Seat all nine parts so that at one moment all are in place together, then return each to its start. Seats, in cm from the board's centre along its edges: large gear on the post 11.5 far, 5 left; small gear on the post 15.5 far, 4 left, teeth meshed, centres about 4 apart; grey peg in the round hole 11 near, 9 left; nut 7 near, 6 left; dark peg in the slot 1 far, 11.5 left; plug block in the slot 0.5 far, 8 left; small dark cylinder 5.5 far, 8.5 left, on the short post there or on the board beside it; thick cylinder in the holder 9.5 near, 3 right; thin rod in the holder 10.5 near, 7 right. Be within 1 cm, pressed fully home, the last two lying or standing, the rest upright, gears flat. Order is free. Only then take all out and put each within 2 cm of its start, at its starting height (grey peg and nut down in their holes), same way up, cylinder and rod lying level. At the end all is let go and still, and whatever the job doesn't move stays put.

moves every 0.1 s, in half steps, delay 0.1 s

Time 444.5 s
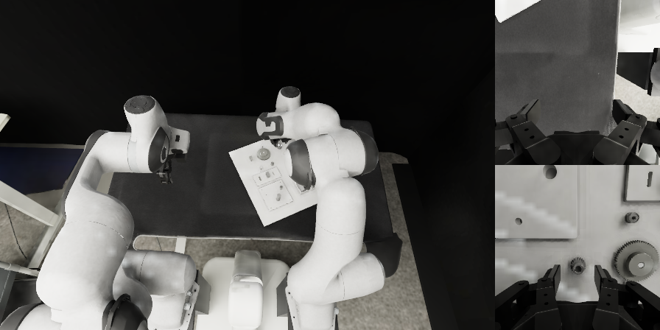C561 R536785438500600500408500460042e547654343 L436719368500600501497501400085e431635249

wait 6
R500504500
R498508500
R498510500
R498514500
R500516502
R500516502
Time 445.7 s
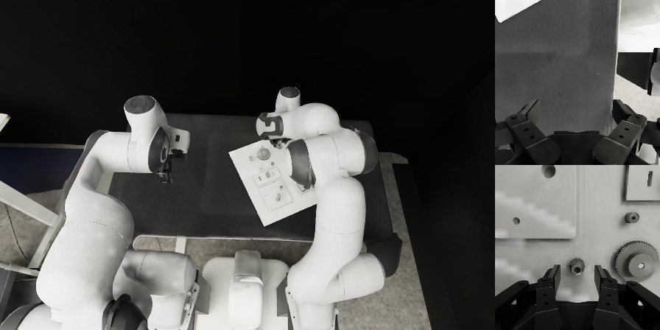C561 R536786437500600499409500460042e547654343 L436719368500600501497501400085e431635249

R500514504
R500510506
R500508506
R500508508
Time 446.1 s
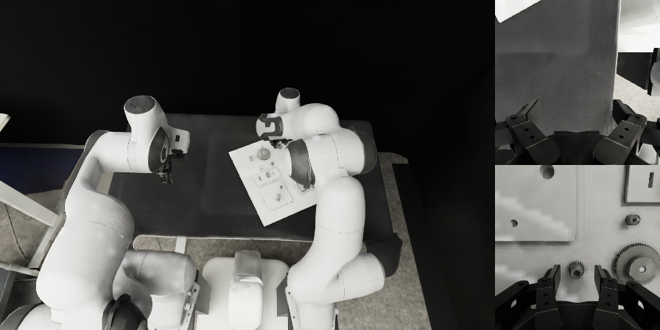C561 R536787437500600499409500460042e547655344 L436719368500600501497501400085e431635249

R498508508
R498510506
R500510506
R500508504
R500504502
hold
